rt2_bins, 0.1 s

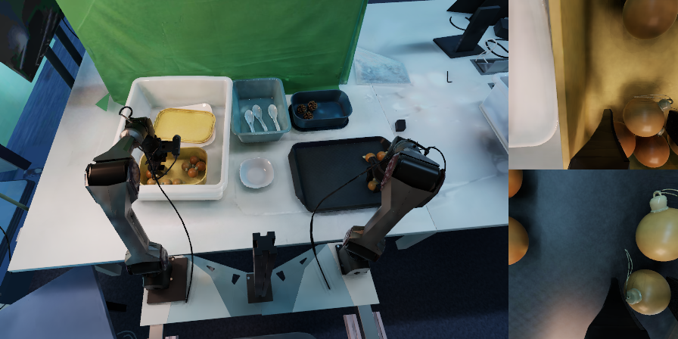R 233 -443 27, -2 1 -100, -98 -20 2, 42. L 356 320 48, -2 0 -100, -100 -1 2, 51. Camera -179 15 893, 51 -3 -86, -7 -100 -1

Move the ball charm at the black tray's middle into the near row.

0 128 128 132 128 129 128 119 128 128 127 129 129 128 185
